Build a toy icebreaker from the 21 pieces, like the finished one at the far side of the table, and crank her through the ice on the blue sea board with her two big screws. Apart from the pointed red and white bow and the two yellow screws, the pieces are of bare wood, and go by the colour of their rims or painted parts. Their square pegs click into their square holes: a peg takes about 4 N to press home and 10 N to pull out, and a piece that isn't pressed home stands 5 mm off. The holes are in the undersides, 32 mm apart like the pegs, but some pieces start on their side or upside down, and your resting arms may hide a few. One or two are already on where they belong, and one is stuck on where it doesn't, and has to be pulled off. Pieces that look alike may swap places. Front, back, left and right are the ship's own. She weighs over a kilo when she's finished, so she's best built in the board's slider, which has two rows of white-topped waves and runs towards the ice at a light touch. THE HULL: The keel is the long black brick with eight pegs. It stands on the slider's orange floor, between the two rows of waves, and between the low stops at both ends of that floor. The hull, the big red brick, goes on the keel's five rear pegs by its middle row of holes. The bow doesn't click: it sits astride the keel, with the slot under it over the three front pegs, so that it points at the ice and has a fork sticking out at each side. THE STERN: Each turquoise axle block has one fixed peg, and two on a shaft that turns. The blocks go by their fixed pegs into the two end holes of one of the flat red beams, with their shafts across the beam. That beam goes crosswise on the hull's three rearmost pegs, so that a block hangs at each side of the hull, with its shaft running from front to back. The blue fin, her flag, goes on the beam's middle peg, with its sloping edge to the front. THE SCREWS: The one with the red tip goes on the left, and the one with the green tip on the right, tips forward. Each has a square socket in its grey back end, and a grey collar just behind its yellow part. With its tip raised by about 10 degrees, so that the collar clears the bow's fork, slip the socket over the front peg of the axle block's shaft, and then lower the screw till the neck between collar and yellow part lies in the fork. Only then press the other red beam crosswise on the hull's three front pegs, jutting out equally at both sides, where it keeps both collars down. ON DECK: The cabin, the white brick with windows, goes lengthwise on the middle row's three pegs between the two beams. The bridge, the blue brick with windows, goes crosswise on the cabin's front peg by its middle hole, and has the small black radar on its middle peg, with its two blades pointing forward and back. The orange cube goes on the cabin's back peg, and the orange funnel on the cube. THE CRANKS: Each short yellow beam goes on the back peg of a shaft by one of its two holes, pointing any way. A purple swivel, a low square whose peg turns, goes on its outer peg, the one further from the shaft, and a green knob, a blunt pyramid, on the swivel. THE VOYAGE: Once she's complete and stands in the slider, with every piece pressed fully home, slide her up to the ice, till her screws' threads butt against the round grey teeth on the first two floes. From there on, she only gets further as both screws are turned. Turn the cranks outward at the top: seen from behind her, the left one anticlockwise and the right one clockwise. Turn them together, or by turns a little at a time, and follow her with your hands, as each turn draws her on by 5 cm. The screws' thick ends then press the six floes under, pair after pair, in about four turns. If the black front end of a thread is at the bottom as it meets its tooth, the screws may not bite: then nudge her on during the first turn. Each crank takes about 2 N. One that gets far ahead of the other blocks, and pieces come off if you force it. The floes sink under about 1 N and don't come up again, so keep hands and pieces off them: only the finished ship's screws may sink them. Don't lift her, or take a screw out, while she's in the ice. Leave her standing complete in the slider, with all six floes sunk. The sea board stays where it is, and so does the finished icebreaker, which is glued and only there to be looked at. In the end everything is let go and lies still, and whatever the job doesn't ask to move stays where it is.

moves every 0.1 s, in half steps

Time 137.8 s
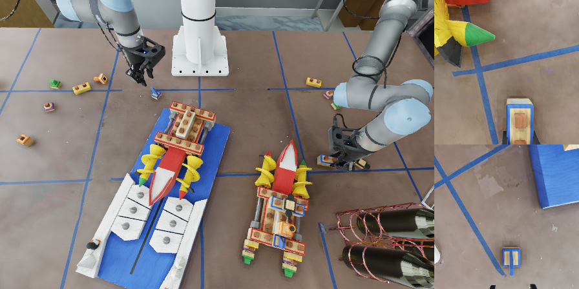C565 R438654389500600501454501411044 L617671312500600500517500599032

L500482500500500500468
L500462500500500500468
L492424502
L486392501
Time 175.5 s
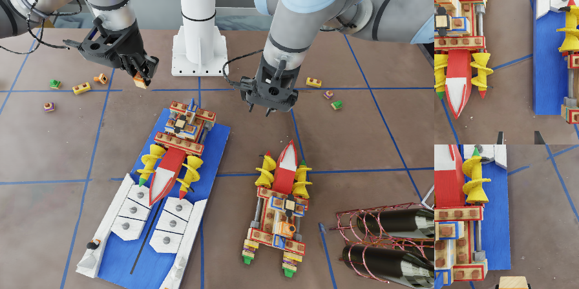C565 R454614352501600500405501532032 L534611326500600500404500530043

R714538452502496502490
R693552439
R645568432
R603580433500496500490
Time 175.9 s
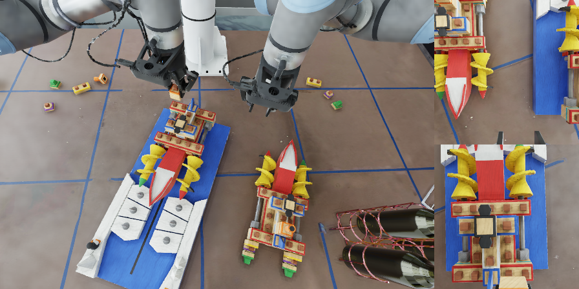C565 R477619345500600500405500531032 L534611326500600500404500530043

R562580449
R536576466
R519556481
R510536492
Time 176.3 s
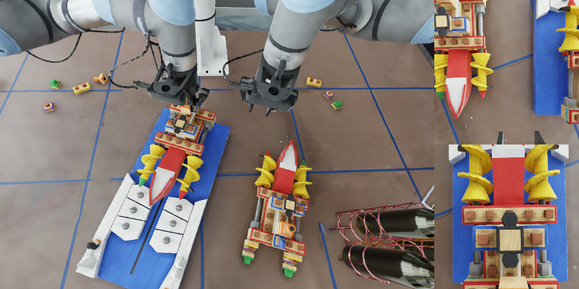C565 R483628339501600500405501530032 L534611326500600500404500530043

R506522498
R502514500
R500508502
R500506502
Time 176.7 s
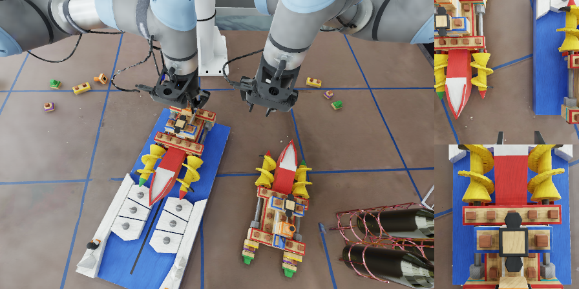C565 R484629339501600500405501530032 L534611326500600500404500530043

R500504502
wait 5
R498504500
R496508502
R496510500
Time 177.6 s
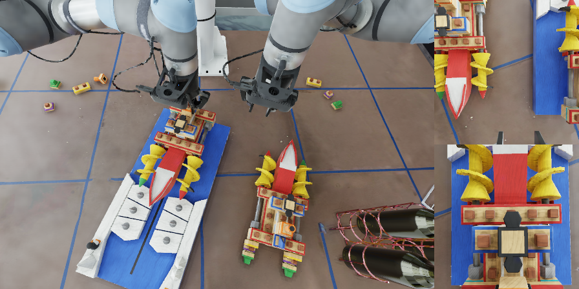C565 R483630339501600500405501530032 L534611326500600500404500530043

R496512500
R498512500
R500512500
R500510500
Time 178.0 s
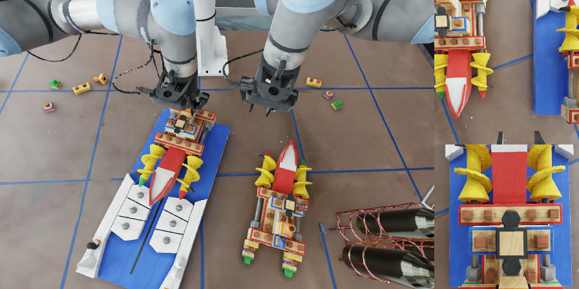C565 R483632339501600500405501530032 L534611326500600500404500530043

R500508500
R502510500
R502512500
R500514500
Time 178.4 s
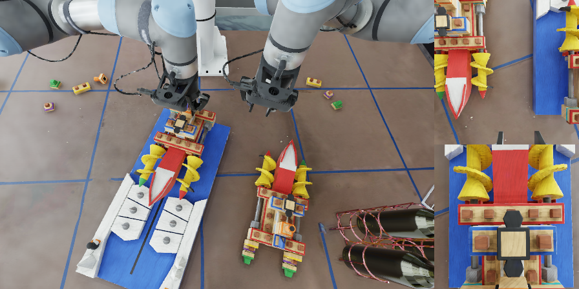C565 R483633340501600500405501530032 L534611326500600500404500530043

R500514500
R498514500
R498514500502502502490
R496512500
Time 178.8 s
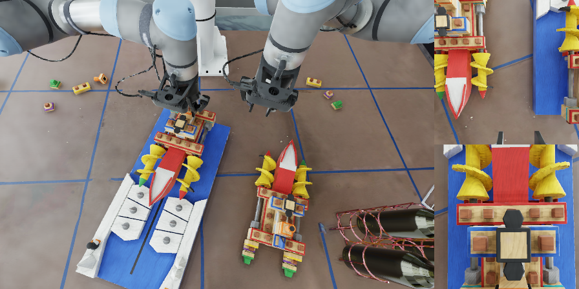C565 R483634339501600500405501530032 L534611326500600500404500530043

R496510502
R498506502
R496506502
R498502500
R500500500500500500490
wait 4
R500500500500500500517
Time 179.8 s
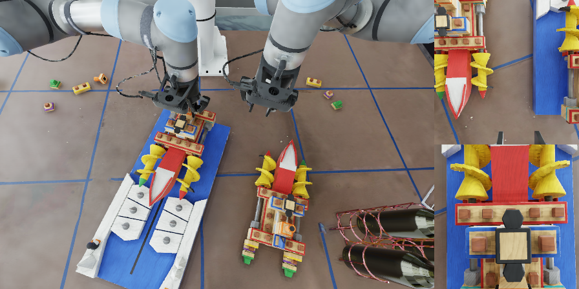C565 R483635339500600500405500530032 L534611326500600500404500530043

R500500500500500500517
R500480500500500500517
R500460500500500500517
R481432511500512498516 L486496509
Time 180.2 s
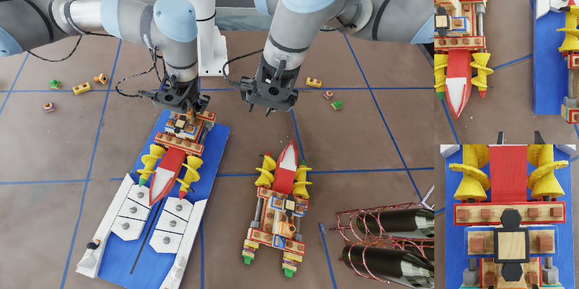C565 R483635340500600500405500530048 L534611326500600500404500530043

R465404522498524496500 L473494521500498502500
R418410552498542492500 L444488542500494506500
R372428580500558490500 L417482558500492510500
R335452605500566490500 L384476581499484518500
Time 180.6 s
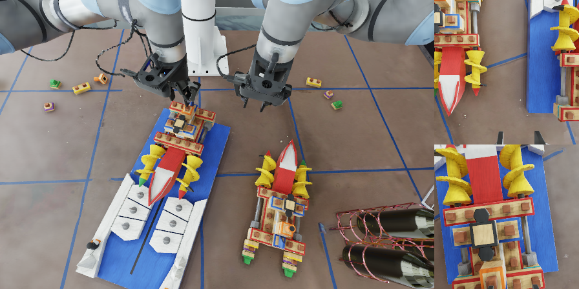C565 R475625345503600500410502544049 L529610330498600500404498528043

R312472620503570488500 L359470600501478526500
R302488631503572488500 L339464615500472534500
R298500635505570488500 L326462624502468538500
R296508635505570488500 L320460630504466542500
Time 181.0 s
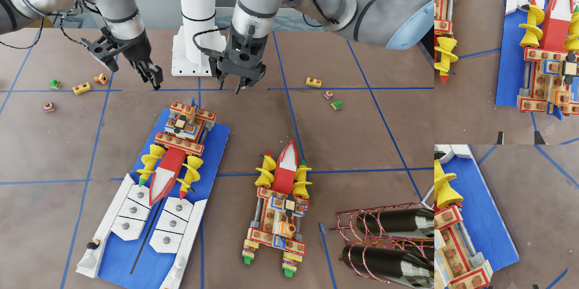C565 R451624360507600499428506569049 L511607342486599499402486517043

R296514637505570488500 L316458632506464542500
R296522637507568488500 L324458626508468540500
R298526635507568488500 L335460619508472536500
R300534635507568488500 L355464604507478528500
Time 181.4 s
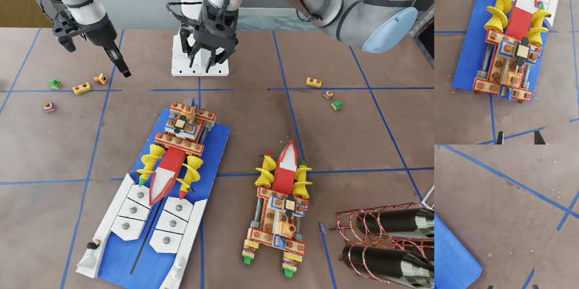C565 R426627376511599499451506587049 L490602357470595498405470503043

R300542633509568488500 L374470592507482522500
R304554631509570488500 L401476574505488516500
R306564629511570488500 L421480559503492512500
R322580620511568488500 L448486540502494508500
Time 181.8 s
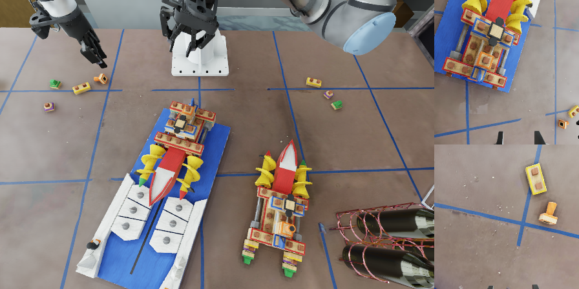C565 R403635393516599499478505597049 L477599367462593498407462497043

R337596609511566488500 L467492525
R376606585508556490500 L481494513
R411614560508548492500 L490496508
R448602538506532494500 L494498504
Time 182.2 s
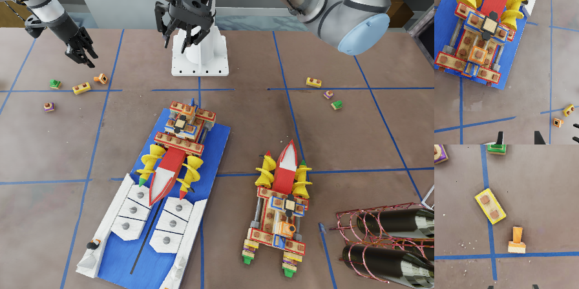C565 R387647404519598498502501600049 L474599369461592498408461496043

R477590521504520496500 L496498504
R492562510502510498500 L496498502
R502540504
R504522502
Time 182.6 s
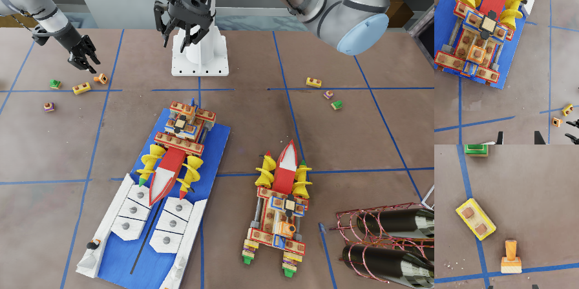C565 R384656405520598498509500600049 L474598369461592498408461496043

R504510500
R504504500
R504502500
R504500500
hold
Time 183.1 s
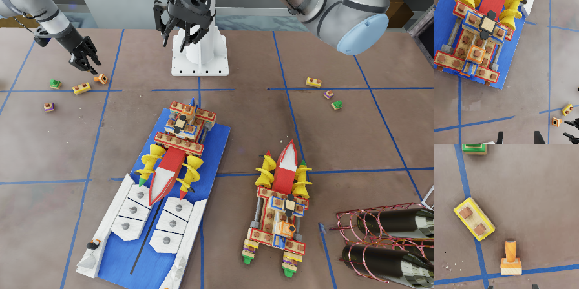C565 R385657406520598498509500600049 L473598369461592498408461496043

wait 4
R494512500
R490526500
R488548499
R490568500
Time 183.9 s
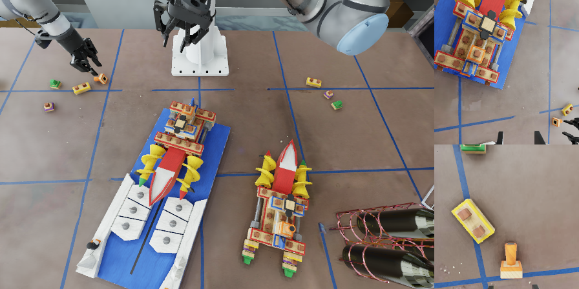C565 R384660406520598498509500600049 L474598369461592498408461496043

R494574498
R500574498
R504562498
R506552498
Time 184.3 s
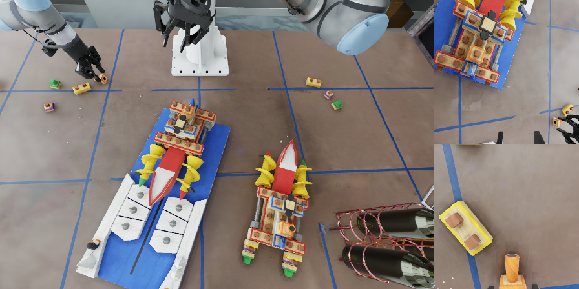C565 R384668405520598498509500600049 L474598369461592498408461496043

R504536498
R502522500
R500512500
R500506500
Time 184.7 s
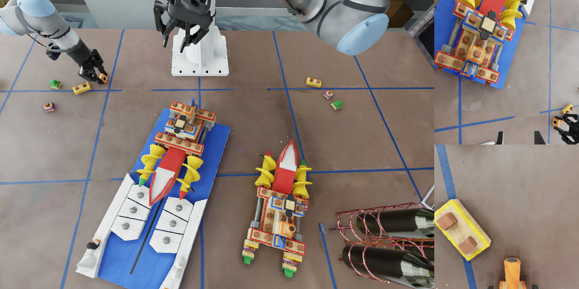C565 R384671405520598498509500600049 L474598369461592498408461496043

hold
hold
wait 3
R500500500500500500460 L492512500
R500500500500500500460 L484526499
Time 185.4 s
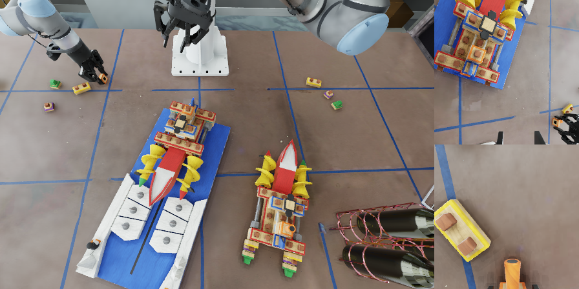C565 R384672405520598498509500600049 L473599369461592498408461496043

R500500500500500500460 L478548499
L472566501
R500500500500500500462 L474568501
R500500500500500500468 L476564501
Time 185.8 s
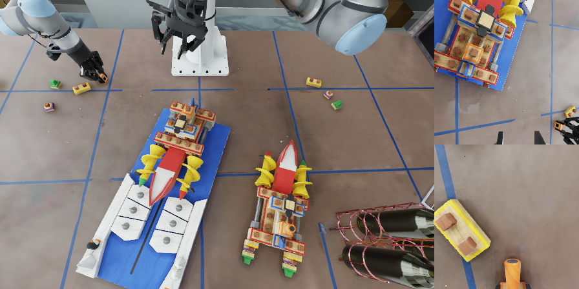C565 R384672405520598498509500600032 L471605369461592498408461496043

R500480500500500500468 L482546501
R500460500500500500468 L488530501
R504420498496486496490 L492518502
R506388496492470492490 L496510502
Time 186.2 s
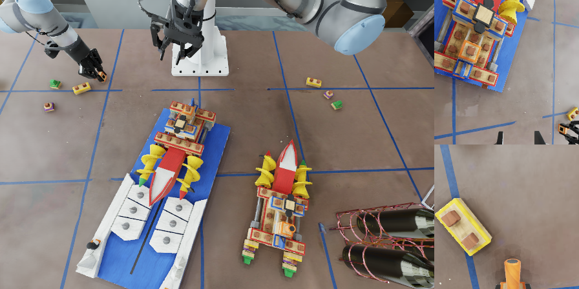C565 R385668405521598498507500600032 L469609369461592498408461496043

R521370487485440483490 L498504502
R537362480479418475490
R553374472471400471490
R566386467465388466490
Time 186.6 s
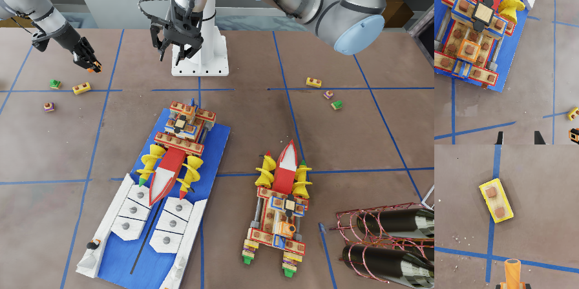C565 R388654404528596498483507598032 L469610369461592498408461496043

R576404463457384466490
R582418460452382464490
R588432456446384464490
R594440454442386461490
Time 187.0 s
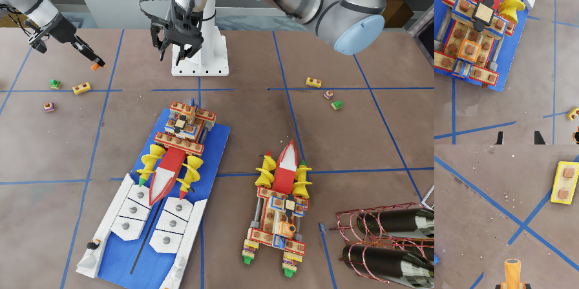C565 R398642399545589500438531572032 L469610369461592498408461496043

R594452452438388463490
R596458450434390463490
R600462448430392463490
R602466447426396463490
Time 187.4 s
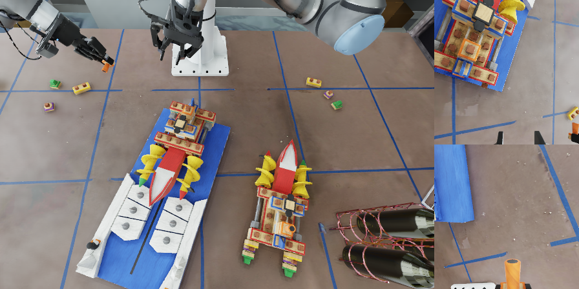C565 R410637394558581501421556526032 L469610369461592498408461496043

R606468447420400460490
R609470445416402460490
R611472443412406460490
R613474441410410460490
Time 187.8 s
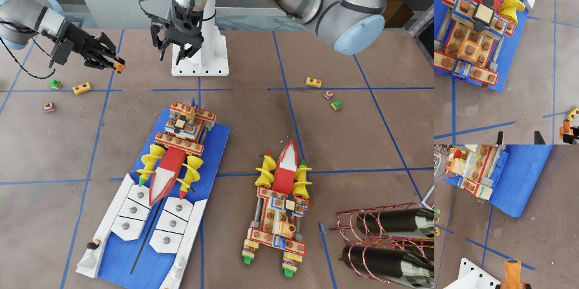C565 R423634387571571502432568473032 L469610369461592498408461496043

R617474439406414460490
R621474437402418460490
R627474436398422459490
R631472434396426459490
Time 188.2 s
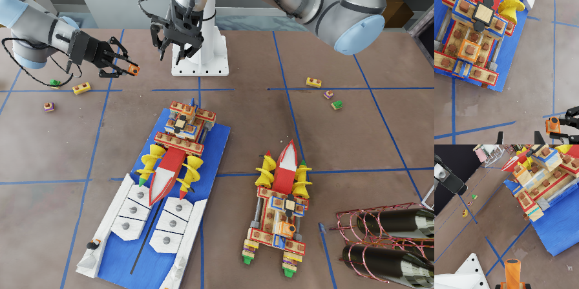C565 R437631380581558503461557428032 L469610369461592498408461496043

R633468432398432461490
R633466432400438463490
R625464436409450468490
R619462439419458470490
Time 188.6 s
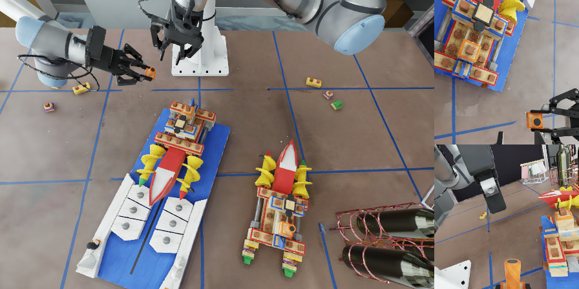C565 R453627372589546504491525404032 L469610369461592498408461496043

R598464448437468477490
R582466456451476482490
R555476470466484488490
R533484479480492493490
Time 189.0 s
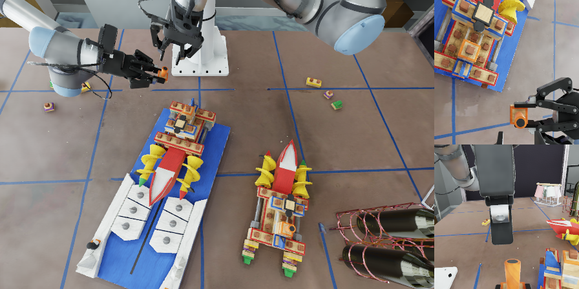C565 R464624366592540504503504400032 L469610369461592498408461496043

R517490489488496495490
R508494492494498498490
R502498496
R500498496
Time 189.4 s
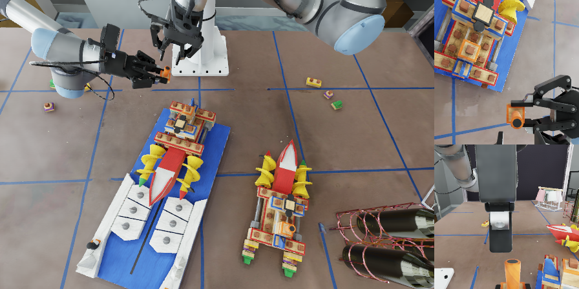C565 R465623366592539504504500400032 L469610369461592498408461496043

hold
hold
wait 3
L492510492
L487520483
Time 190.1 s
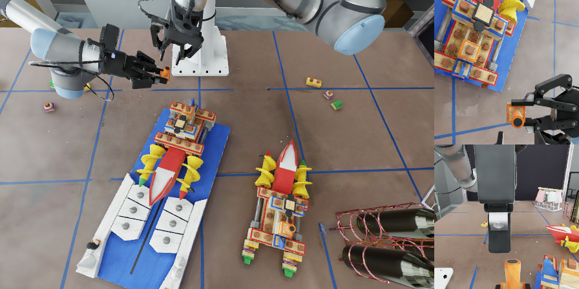C565 R465623365592538504505499400032 L469610369461592498408461496043

L479540477
L475558475498500498500
L475566479
L477568485
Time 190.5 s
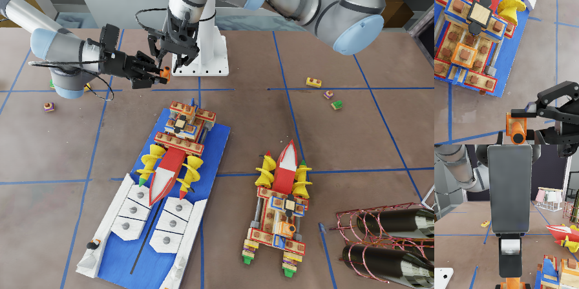C565 R465623365592538504504500400032 L466616366462592498408461496043

L478560493
L482550497
L486534499
L492520500
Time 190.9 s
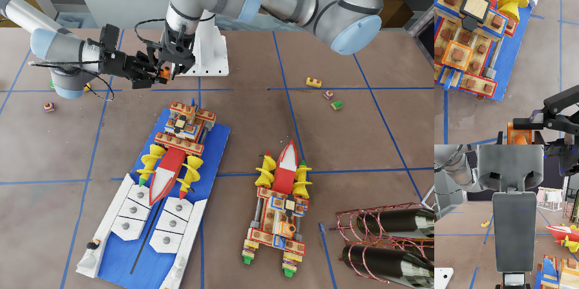C565 R465623365592539504504500400032 L464622365462592497408462496043

L494512500
L496506500
hold
hold
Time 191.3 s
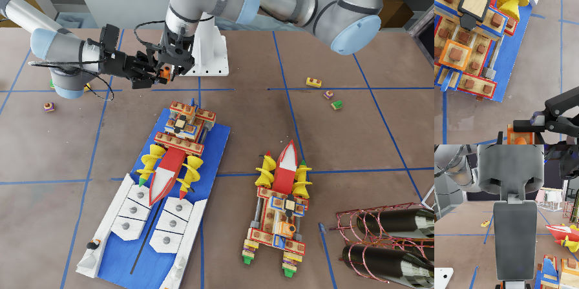C565 R465623365592539504504500400032 L463623365462592497408462496043

hold
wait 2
L500498500500500500460
L502498500500500500460
L502498500500500500460
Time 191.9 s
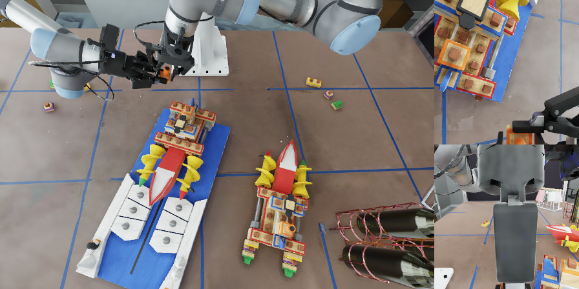C565 R465623365592539504504500400032 L463623365462592497408462496037

L502500500
L500498500500500500468
L500498500500500500468
L500500500500500500468
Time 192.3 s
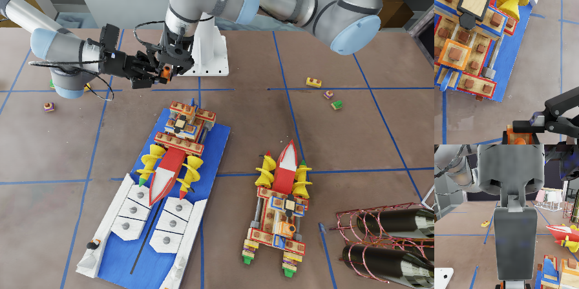C565 R465623365592538504504500400032 L463623365462592497408462496031

hold
R500500500500500500518
R500500500500500500518
R482492499500500500518
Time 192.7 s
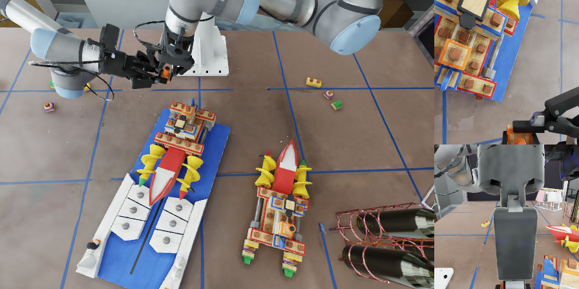C565 R465623365592538504504500400032 L463623365462592497408462496031

R466486498500500500518
R432476497500500506516
R402468496497500512500
R360472498493498526500 L511496488500502498490
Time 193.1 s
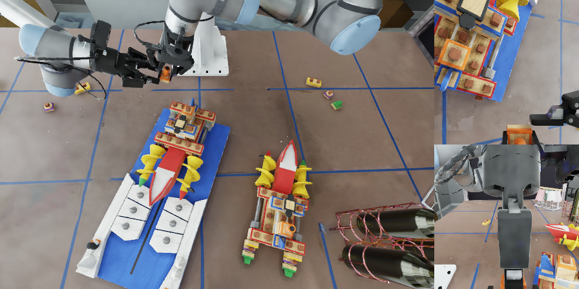C565 R460621365592539504505500400050 L463623365462592497408462496031

R328480498490496540500 L519492475498506494490
R300490501488494548500 L538482452497512486490
R284498502488492553500 L553470430495518480490
R274506504488492555500 L570456403493528468490
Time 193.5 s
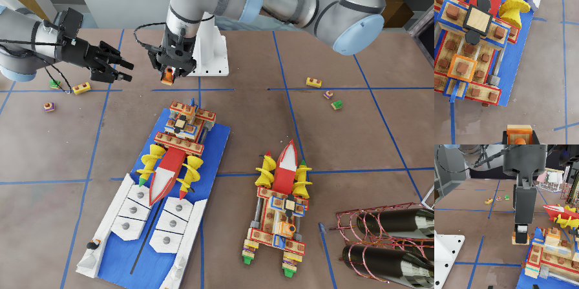C565 R436619365582557504507495400049 L467621360466594498406466501031

R268510506487492557500 L587448384492536458490
R266516506487492557500 L594452376494542448490
R263522507489490558500 L596460374495548442490
R265528507489490558500 L578496401498542450490
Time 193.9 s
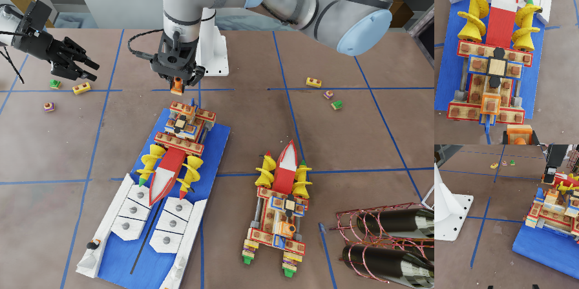C565 R412621365568573502512492401049 L476617348482598499403483515031

R265532507491488558500 L559526427500534458490
R265540507491488558500 L538544454499522472490
R267544508491488558500 L521552473501514484490
R269554510493488558500 L513540487500508492490
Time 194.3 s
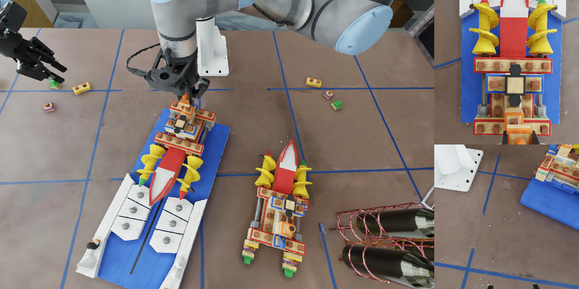C565 R380626365546589502519492402049 L483620339499600500404499528031

R271562510493488558500 L506528494
R277576508493486558500 L502518498
R281590508495486560500 L502512500
R307606507495486556500 L502508500
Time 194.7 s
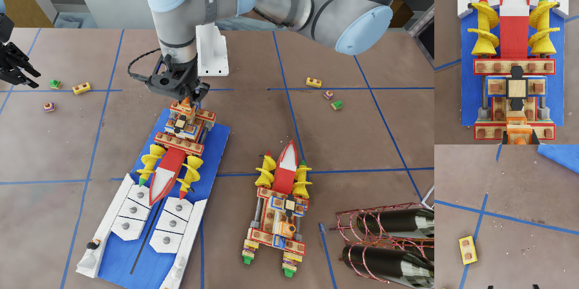C565 R354635366523597500526494404049 L483622339499600500405499530031

R330620506498488552500 L502506500
R376624506498490542500
R412622506498492534500
R446606506499496522500
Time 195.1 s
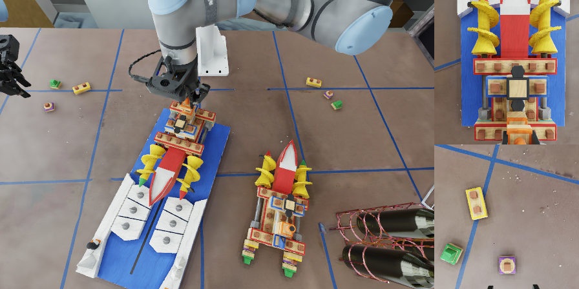C565 R338647367506600500531498405049 L483623339500600500405500530031

R472588503499498514500
R486562501500498508500
R494538500
R496522500
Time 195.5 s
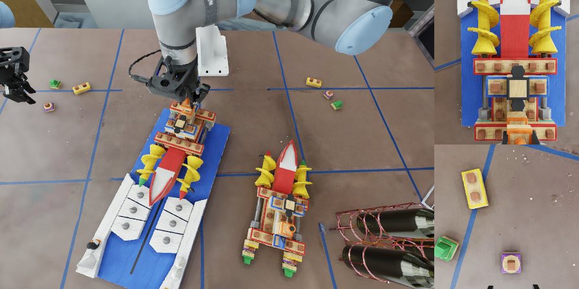C565 R335657367500600500532500405049 L483623339500600500405500530031

R498510500
R498506500
hold
hold
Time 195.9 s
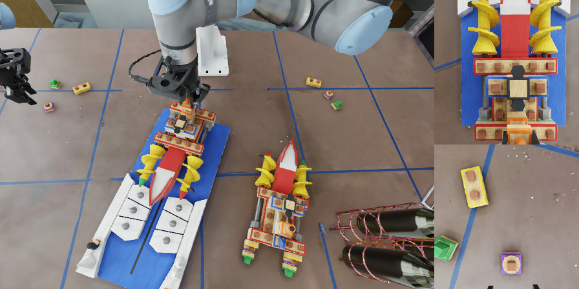C565 R335658367500600500533500406049 L484623339500600500405500530031

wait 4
L502502500
L502508500
L502510500
L502514500
L502514502
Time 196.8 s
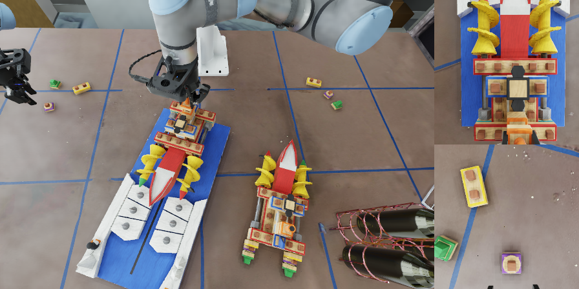C565 R334658367500600500533500405049 L483623339499600500405500530031

L502514502
L502514502
L502514500
L502516500
